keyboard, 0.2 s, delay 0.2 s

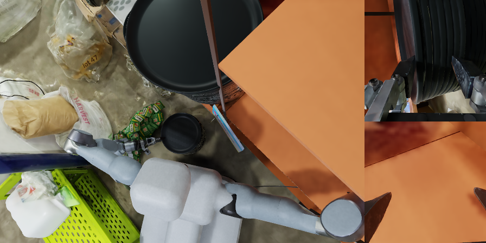R 465 851 305, -22 61 76, 96 -2 29, 101. L -439 1454 136, 90 35 25, -33 94 -10, 44. Camera 1667, -21 96 16, 98 21 0

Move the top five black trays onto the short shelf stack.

L> x9
